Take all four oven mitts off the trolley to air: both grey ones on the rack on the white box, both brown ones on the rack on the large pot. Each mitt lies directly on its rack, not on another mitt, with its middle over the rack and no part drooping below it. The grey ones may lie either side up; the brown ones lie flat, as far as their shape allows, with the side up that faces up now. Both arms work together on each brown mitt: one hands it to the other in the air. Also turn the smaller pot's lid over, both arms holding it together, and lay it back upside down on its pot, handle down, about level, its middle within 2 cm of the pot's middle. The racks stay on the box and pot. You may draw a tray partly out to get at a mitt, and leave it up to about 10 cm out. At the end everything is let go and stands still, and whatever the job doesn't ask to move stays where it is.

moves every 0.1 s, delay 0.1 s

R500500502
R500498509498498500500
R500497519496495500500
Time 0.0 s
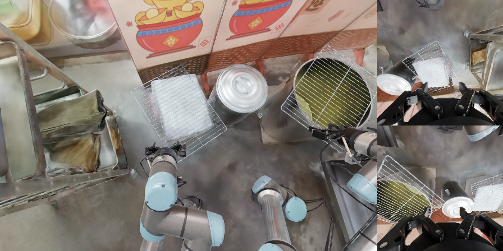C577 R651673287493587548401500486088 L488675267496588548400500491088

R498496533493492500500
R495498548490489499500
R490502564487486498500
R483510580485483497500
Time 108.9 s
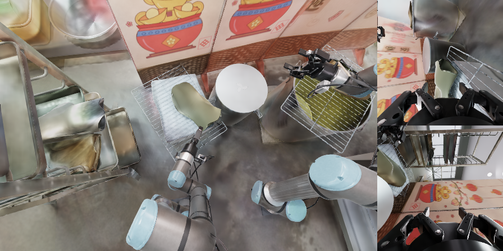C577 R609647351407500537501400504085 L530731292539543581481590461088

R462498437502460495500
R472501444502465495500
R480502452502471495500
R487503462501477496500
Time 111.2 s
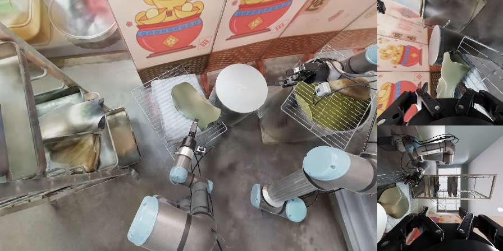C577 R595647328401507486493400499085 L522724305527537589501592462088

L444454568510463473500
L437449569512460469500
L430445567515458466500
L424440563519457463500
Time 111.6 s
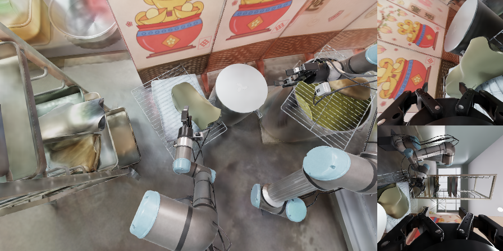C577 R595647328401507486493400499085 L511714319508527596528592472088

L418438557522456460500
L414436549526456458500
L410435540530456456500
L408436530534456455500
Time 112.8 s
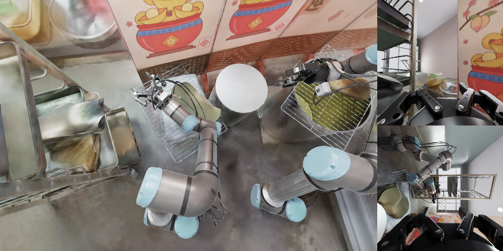C577 R595647328401507486493400499085 L451673337421493560561492579088

L447483460553465471500
L455489459552467474500
L463495459550468478500
L469499460548470481500
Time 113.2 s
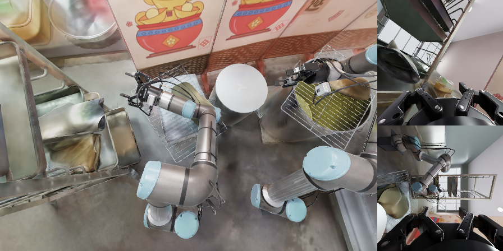C577 R595647328401507486493400499085 L437668328405496532529444578088

L476503462545472483500
L481505465541474486500
L486507469536476488500
L490508473532479490500
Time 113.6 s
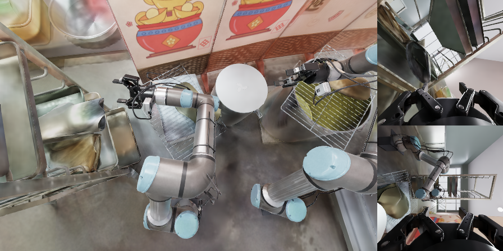C577 R595647328401507486493400499085 L431668319400503508502416554088

L493508478526482492500
L495507483521486494500
L497505488515490496500
L498504492509493498500
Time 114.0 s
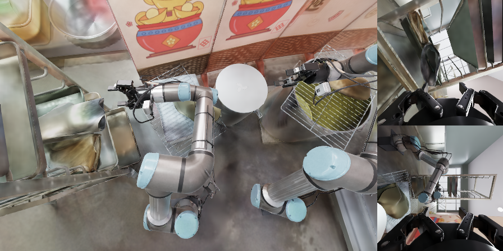C577 R595647328401507486493400499085 L429669313401510494488406533088

L499503496505496499500
L499502498502498500500
hold
hold
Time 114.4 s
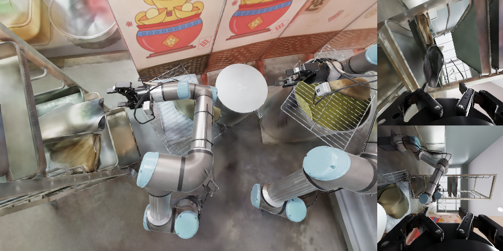C577 R595647328401507486493400499085 L428670312401512491486405526088

hold
L497502500
L489503499500500499500
L478504499
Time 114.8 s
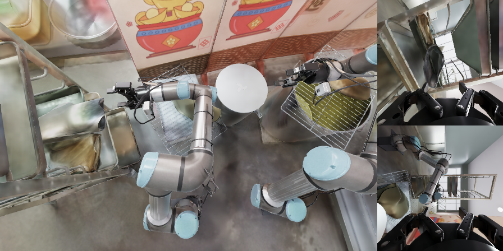C577 R595647328401507486493400499085 L428670312401512490486405526088

L465505498500500498500
L454506497
L448506496
L446505495
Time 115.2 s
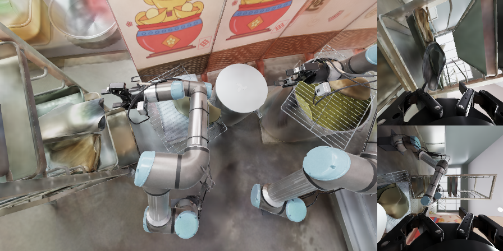C577 R595647328401507486493400499085 L421671311401513490485405526088

L450503494500500501500
L461502495
L473500496
L484500498
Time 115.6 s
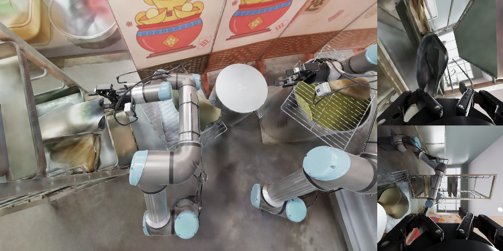C577 R595647328401507486493400499085 L409673310401513490484405526088

L492499499
L496499500
hold
hold
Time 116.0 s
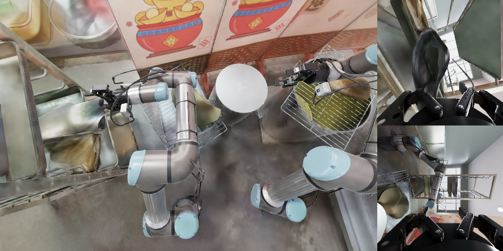C577 R595647328401507486493400499085 L406673309401513490485405527088

hold
hold
hold
hold
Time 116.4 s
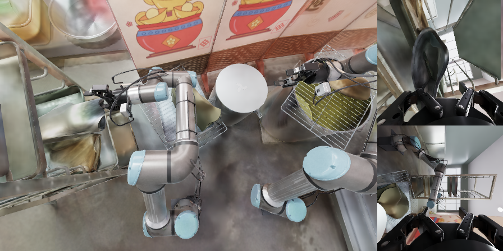C577 R595647328401507486493400499085 L406672310401513490485405526088

hold
L501500500500500500460
L501500500500500500460
L501500500500500500460
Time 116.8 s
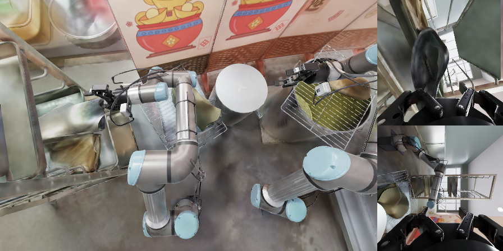C577 R595647328401507486493400499085 L406672310401513490485405526087

hold
L501500500500500500460
L500500499500500500460
L500500499500500500460
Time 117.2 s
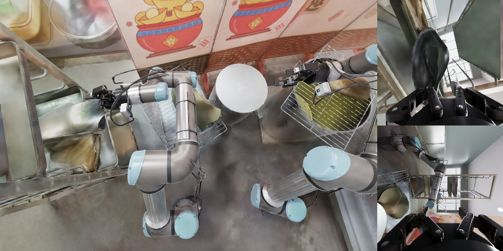C577 R595647328401507486493400499085 L406673310401512490485405526047

L500500499500500500460
L500499499501500500464
L500499500501500500478
L500499500501500500480
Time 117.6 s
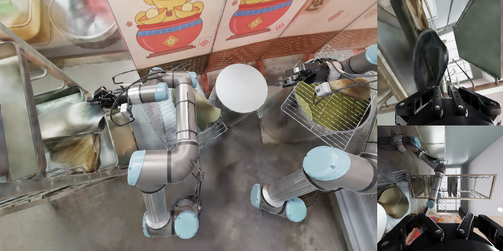C577 R595647328401507486493400499085 L406673309401513490485405526020

L500499500500500500480
L500499500500500500480
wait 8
L500488501
L500464501
L500451500
L500456500
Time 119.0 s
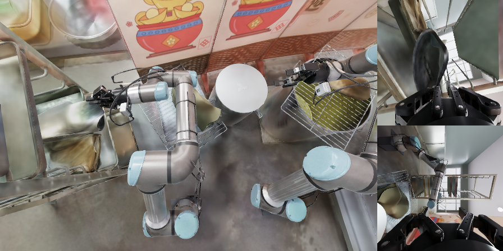C577 R595647328401507486493400499085 L406668310401513490485405526020

L500468499
L500481499
L500490499
L500495500
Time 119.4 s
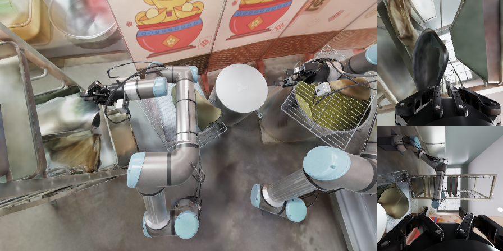C577 R595647328401507486493400499085 L406661310401513490485405526020

L500498500
hold
hold
hold
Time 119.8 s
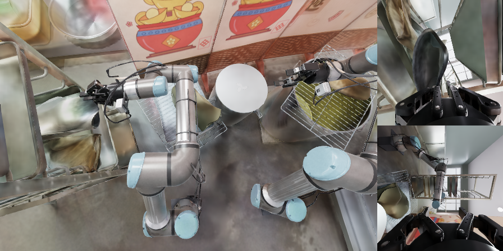C577 R595647328401507486493400499085 L406660310401513490485405526020

L510499503499501500490
L538496510497505499490
L578491516494511497490
L619487518490517497490
L604488514491515497490
L625486506489517499490
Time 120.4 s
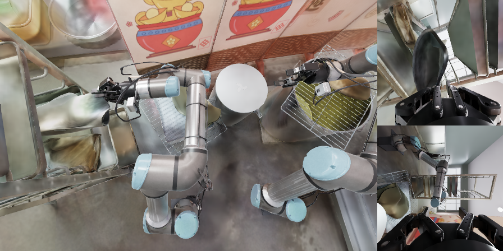C577 R595647328401507486493400499085 L422658313401514497486406531020

L633484495488518501490
L607487493491515501490
L610487485490516503490
L598488480491515504490
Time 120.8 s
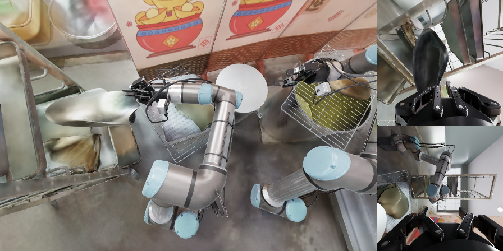C577 R595647328401507486493400499085 L451654313402515510490409541020

L581490480493512504490
L557493484495509503490
L535496489497505502490
L518498494498503502490
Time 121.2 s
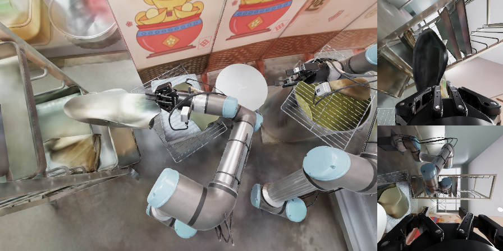C577 R595647328401507486493400499085 L471651309403513519497412547020

L509500497
L504501499
L502501499
hold
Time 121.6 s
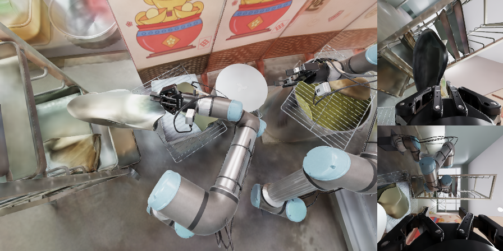C577 R595647328401507486493400499085 L474651308403512521500412548020

hold
hold
hold
L499501501498500500490
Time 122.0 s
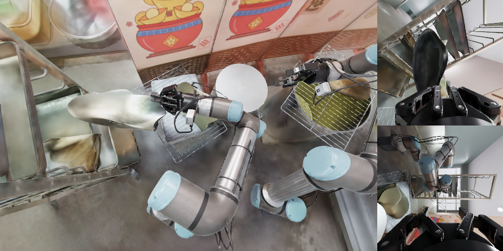C577 R595647328401507486493400499085 L475651308403512521500412548020

L500502502493502503490
L501506504485505506490
L502511507475508511490
L504517509465512517490
L506523511455515522490
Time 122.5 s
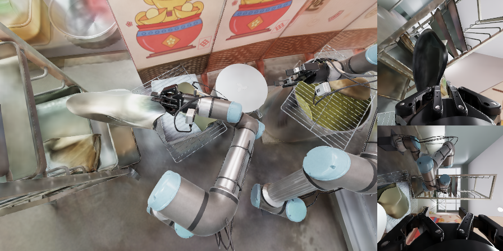C577 R595647328401507486493400499085 L475653309403509524507420560020

L508531512446517526490
L510541512438519530490
L511551511431520534490
L512561509426521537490
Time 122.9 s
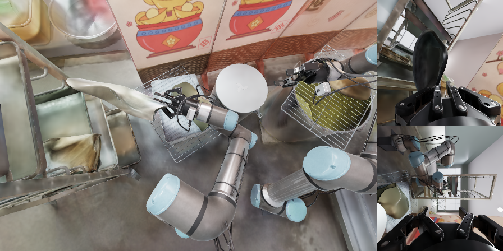C577 R595647328401507486493400499085 L477661312407501536532459585020

L511571504423521540490
L510580498421522542490
L508588491421522543490
L505593484422521543490
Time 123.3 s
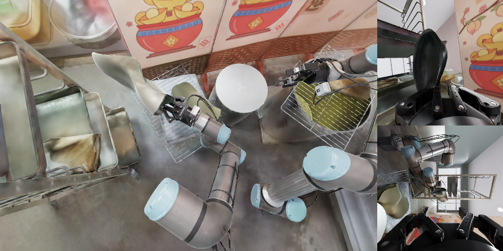C577 R595647328401507486493400499085 L479677313415499552550530581019

L501596476425521542490
L497594470430520540490
L494590465435519537490
L491582463442517533490
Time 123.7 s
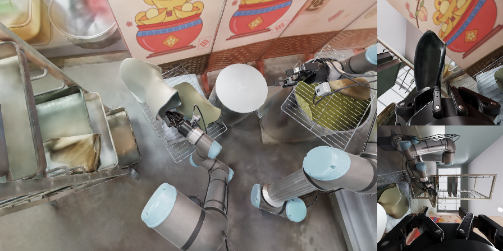C577 R595647328401507486493400499085 L480697308423506563542580543019

L490571464451515529490
L490558468460512523490
L492542475471509517490
L494527483482506511490
